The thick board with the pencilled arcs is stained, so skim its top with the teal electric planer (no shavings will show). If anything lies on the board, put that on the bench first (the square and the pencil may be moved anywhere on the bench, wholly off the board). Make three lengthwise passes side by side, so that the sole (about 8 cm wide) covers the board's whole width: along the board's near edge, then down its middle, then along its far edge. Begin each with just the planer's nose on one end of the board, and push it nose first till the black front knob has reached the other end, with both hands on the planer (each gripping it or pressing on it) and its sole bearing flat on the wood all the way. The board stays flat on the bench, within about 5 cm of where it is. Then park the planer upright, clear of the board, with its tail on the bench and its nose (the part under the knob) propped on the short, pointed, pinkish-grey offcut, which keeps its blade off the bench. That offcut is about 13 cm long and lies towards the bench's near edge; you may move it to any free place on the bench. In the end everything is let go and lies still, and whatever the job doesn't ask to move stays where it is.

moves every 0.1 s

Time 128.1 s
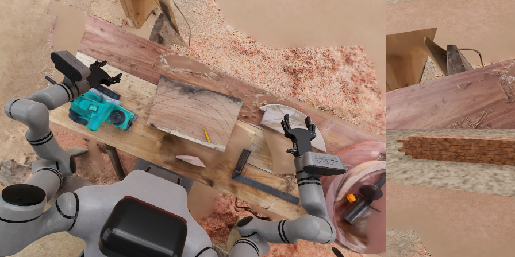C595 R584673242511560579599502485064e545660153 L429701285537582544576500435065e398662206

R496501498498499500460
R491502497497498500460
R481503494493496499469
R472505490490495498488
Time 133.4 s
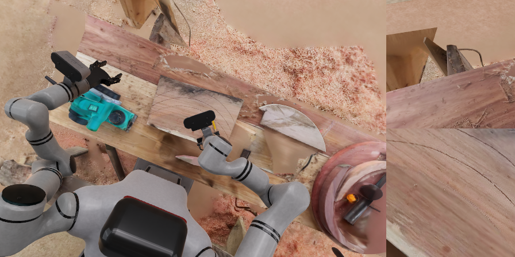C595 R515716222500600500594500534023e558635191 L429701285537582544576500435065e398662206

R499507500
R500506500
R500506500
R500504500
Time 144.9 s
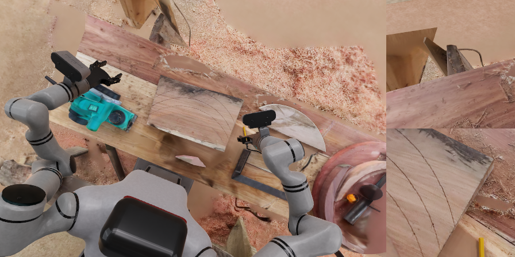C595 R556711222500600500598500519063e574630172 L429701285537582544576500435065e399662206

hold
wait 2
L503499497500502501487
L506499494499503501487
L509498491499505501491
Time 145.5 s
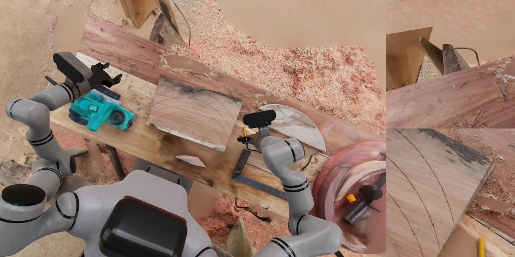C595 R556711222500600500598500519063e574630173 L431701284537583542574501433054e398662206

L510497490499506502500e484495502
L512497490499506502500e481494503
L508498491499505503500
L506498493499504502500
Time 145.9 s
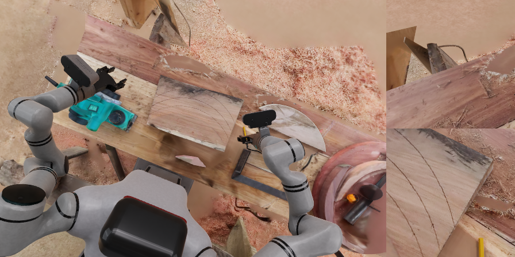C595 R556711222500600500598500519063e574630173 L435700280538584538569501428053e394660207

L508498492499505501500
L509497491499505501500e490495506
L511497490499506502500e489494507
L509497491499506503500
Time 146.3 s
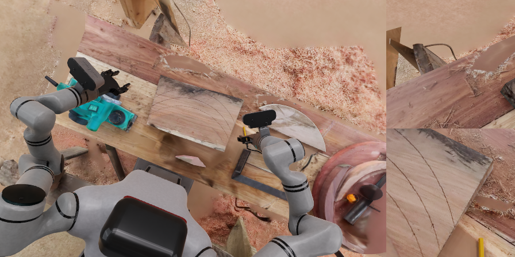C595 R556711222500600500598500519063e574630173 L439699276539586533564501423053e391659209

L510498490499506502500
L511497490499506502500
L507498493499504501500
L507498494499504501500e495496508
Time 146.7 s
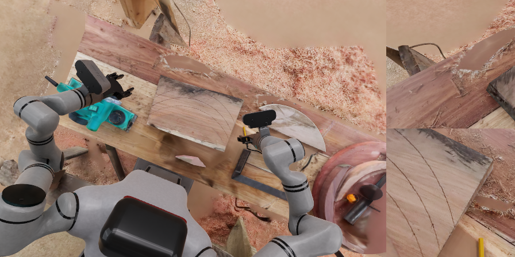C595 R556711222500600500598500519063e574630173 L442698272539587529558501419053e391659212

L509498492499505502500e494496509
L511497491499506502500
L510497490499506502500
L510497489499506502500
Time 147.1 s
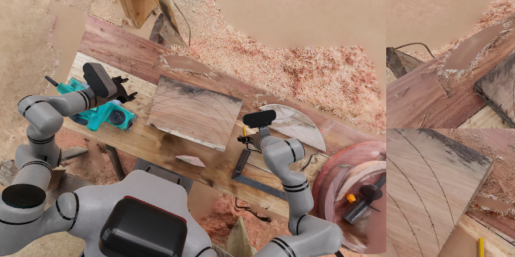C595 R556711222500600500598500519063e574630173 L446698268539589525552501415053e391658215

L511497490499506502500
L507498494499504501500
L507498493499504501500
L508499491499505502500
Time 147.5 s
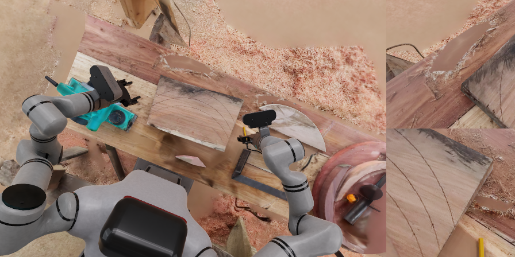C595 R556711222500600500598500519063e574630173 L449697265538590521547501411053e392657218

L511499489499506502500
L511498489499506501500e498495511
L511498489498505501500e497494512
L510498491499506502500
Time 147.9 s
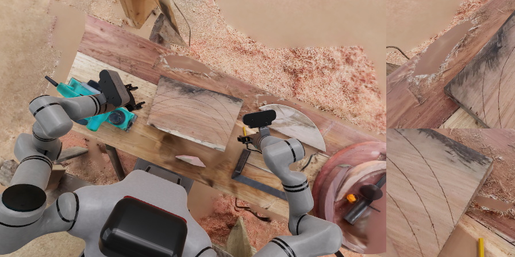C595 R556711222500600500598500519063e574630173 L454696260538591516540500408053e392656222

L507499493500505502500
L507499491499504501500
L508500489499504501500
L510500488499505502500e500495511
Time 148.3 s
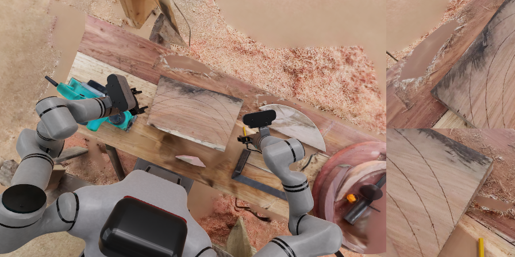C595 R556711222500600500598500519063e574630173 L457696256537592512534499406053e394655224

L510500489499505502500e499493513
L510499490499506502500
L510499489499506501500
L509500489499505501500
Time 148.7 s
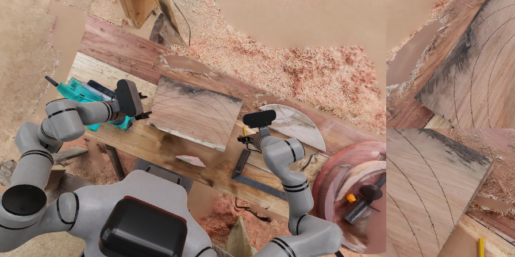C595 R556711222500600500598500519063e574630173 L460696252535593508527498404053e395654229

L509500489499505501500e502495510
L509500488499505502500e501493512
L508501489499505502500
L509501489499505501500
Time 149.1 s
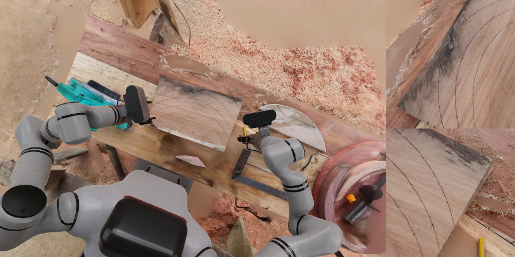C595 R556711222500600500598500519063e574630173 L464697247534594505520497402053e397652232

L508501488499505501500
L509501487499505502500e505495510
L509501487499505502500e505493512
L507500493499504501500
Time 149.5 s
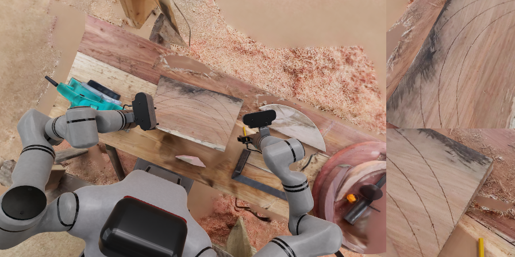C595 R556711222500600500598500519063e574630173 L467697242532595501514496401053e400651235

L506501492499503501500
L507502489499504501500
L508503487499505501500
L508503488499504501500e505495508
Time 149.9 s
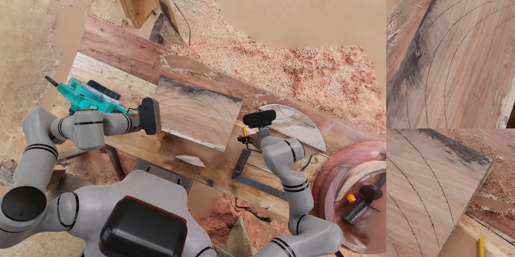C595 R556711222500600500598500519063e574630173 L470698238530595498509495401053e403651237

L508503488499504501500e506494510
L508502489499505501500
L508502488499504502500
L507501488499504501500
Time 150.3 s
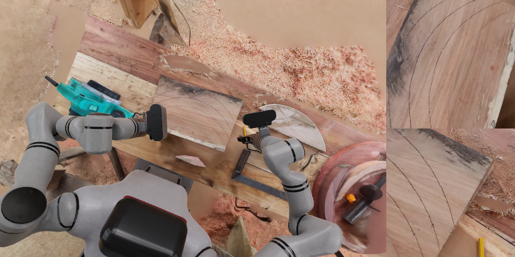C595 R556711222500600500598500519063e574630173 L473699233528596494503493400053e406650239

L507502489499504501500
L507504488499504501500
L507504487499504501500e509496506
L507503487499504501500e508495508
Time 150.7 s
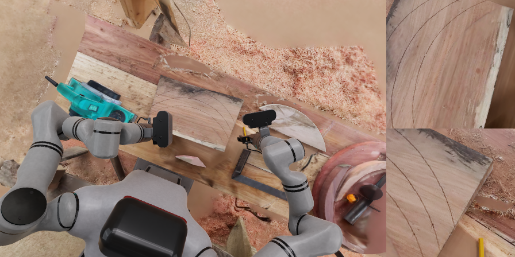C595 R556711222500600500598500519063e574630173 L475701228526596491498492400053e410650240

L507503489500504501500
L508503488499504502500
L509503487499504501500
L507502488499504501500
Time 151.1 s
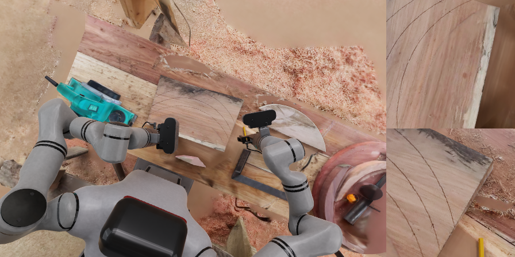C595 R556711222500600500598500519063e574630173 L478702223524596489492491401053e414649241

L506503489499504501500e508496505
L507503488499504501500e509495506
L507503488499504501500
L507503487499504501500
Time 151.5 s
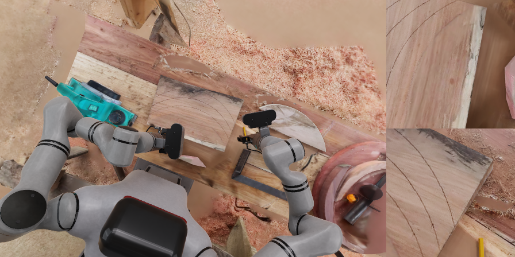C595 R556711222500600500598500519063e574630173 L480703218521597487487489401053e418648242

L508503486499504501500
L508503487499504501500
L508503487499504501500e511493506
L507503489499503501500e510492507
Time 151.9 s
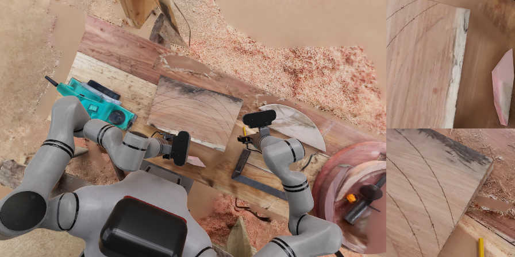C595 R556711222500600500598500519063e574630173 L483705213519597484482487402053e423647242

L506503491500503501500
L505503492500503501500
L506502491499503500500
L505502492e506492506
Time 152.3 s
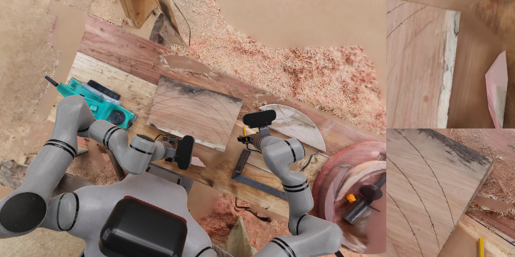C595 R556711222500600500598500519063e574630173 L485706210518597483479486403053e426646242

L504501492499502500500e507490508
L503501495500503501500
L503502496
L503501494500502500500
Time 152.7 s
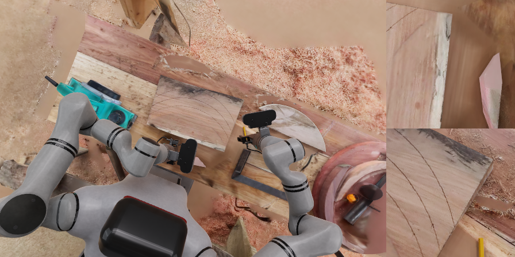C595 R556711222500600500598500519063e574630173 L486706207516597482476486404053e428644244

L503501495e505493505
L503501496499501500500e505490507
L502501498500502501500
L502501498
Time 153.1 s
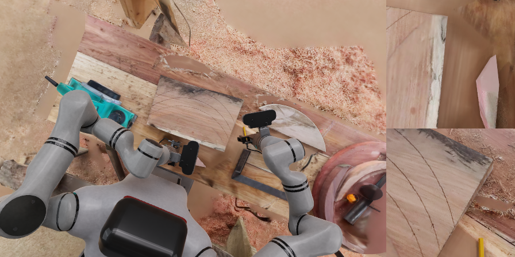C595 R556711222500600500598500519063e574630173 L487707206516597481475486404053e430642246

L502501496
L501501496499501500500
L502501497e504492506
L502501496499501501500e506490507
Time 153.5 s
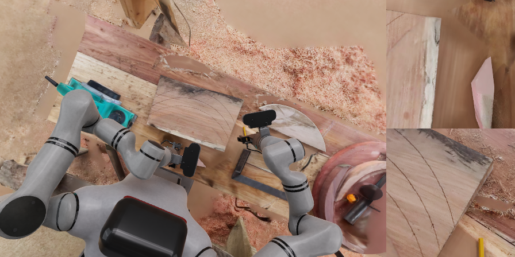C595 R556711222500600500598500519063e574630173 L487707204515597480473484405053e431641246

L502501498
L502501497500502500500
L502501495
L502501496
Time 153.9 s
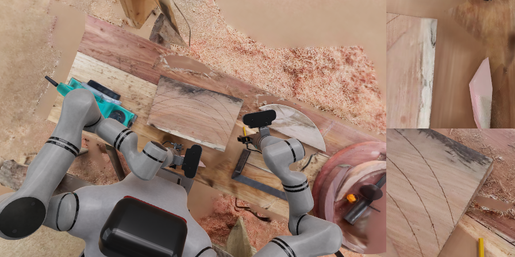C595 R556711222500600500598500519063e574630173 L488708203514597480472484405053e433639247

L502500498e504493504
Le503493504
hold
hold
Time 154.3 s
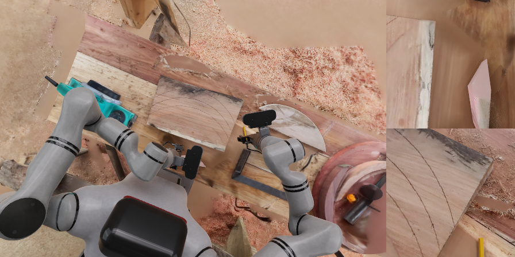C595 R556711222500600500598500519063e574630173 L488707203514597480471484405053e434638247

hold
L503504498
L506508496
L508509492
L509509492
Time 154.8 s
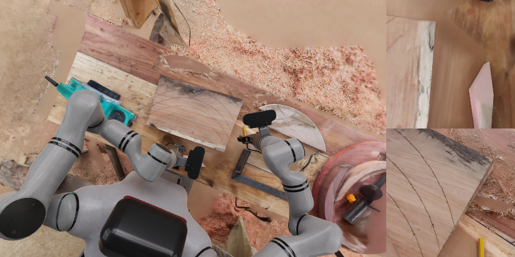C595 R556711222500600500598500519063e574630173 L490711201514597480472484405053e435639246

L509510492e512495499
L509510492e512493500
L508507494
L507508494
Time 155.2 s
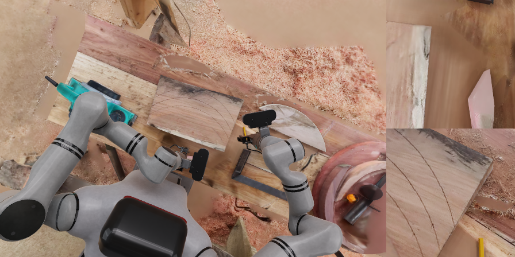C595 R556711222500600500598500519063e574630173 L494714199514597480472484405053e439638245

L507509493
L507509493e511495498
L507508494e511492500
L506507496
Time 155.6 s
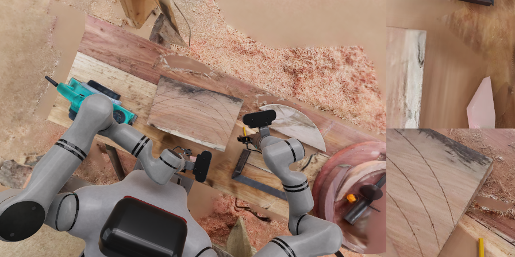C595 R556711222500600500598500519063e574630173 L496718197514597480472484405053e442637244

L503504497
L502504496
L503506497e507493501
L503507497e508492502
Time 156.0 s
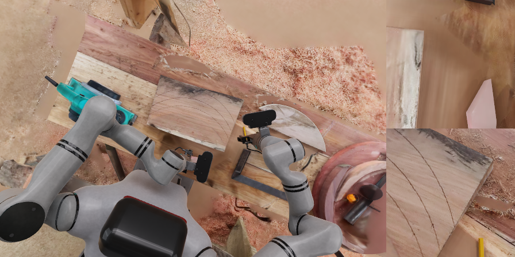C595 R556711222500600500598500519063e574630173 L497720195514597480472484405053e443636244

L502505499
L501505499
L501503498
L501503498e506493501
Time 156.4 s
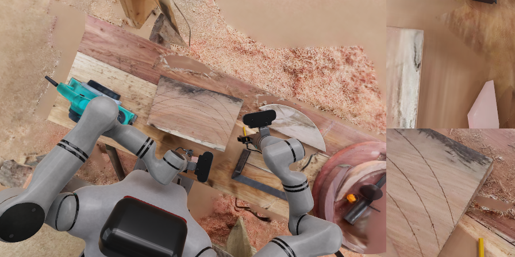C595 R556711222500600500598500519063e574630173 L497722195514597480472484405053e445635244

L501504498e507492502
L502504500
L501504500
L500504498
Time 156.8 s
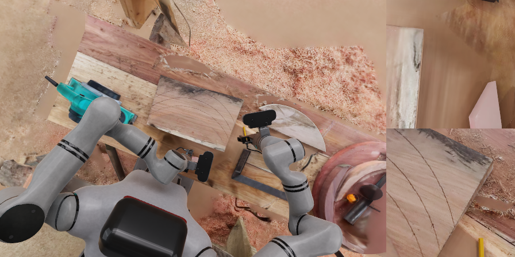C595 R556711222500600500598500519063e574630173 L498724195514597480472484405053e446633244

L501504498
L501503498e506493501
L501503498e507491501
L501503500
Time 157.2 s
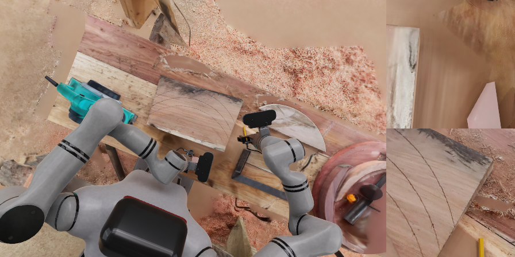C595 R556711222500600500598500519063e574630173 L498725194514597480471484405053e447632244

L501504500
L500503499
L501503498
L501504498
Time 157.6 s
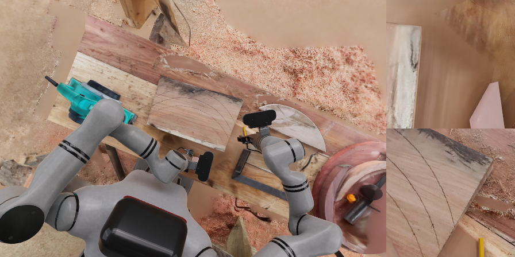C595 R556711222500600500598500519063e574630173 L498726194514597480472484405053e448632244

L501502498e504496499
L500501498500501500460e504495500
L500500500500500500460
L500500501500500500460
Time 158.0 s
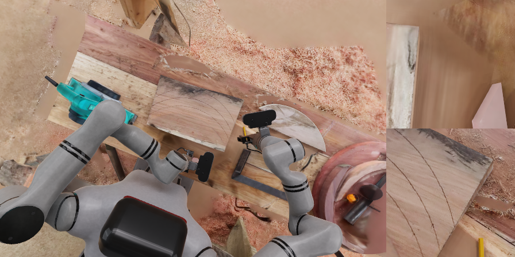C595 R556711222500600500598500519063e574630173 L498727194514597480471484405030e449631244

L500500500500500500471
L500500500500500500471
L500500500500500500471
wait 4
L500495500
L500490500
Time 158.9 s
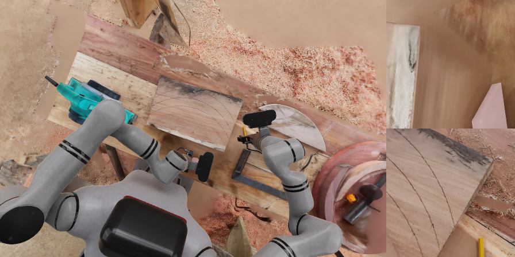C595 R556711222500600500598500519063e574630173 L498726194514597480472484405030e449631244

L500486501
L500485502
L500485503
L500485502
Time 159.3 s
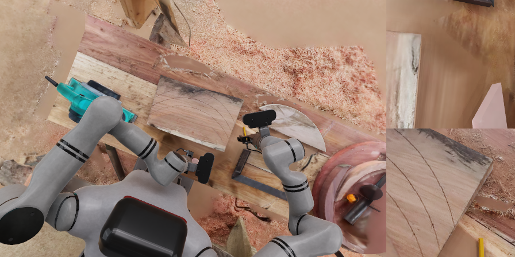C595 R556711222500600500598500519063e574630173 L498720195514597480472484405030e449627246

L500489502
L500489503e503487505
L500487505e502485506
L501485506
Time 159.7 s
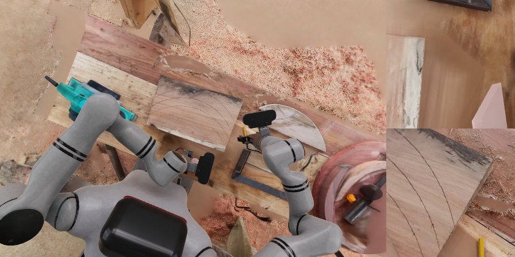C595 R556711222500600500598500519063e574630173 L498715196514597480472484405030e449623248

L500485506
L499488505
L500489505
L500489504
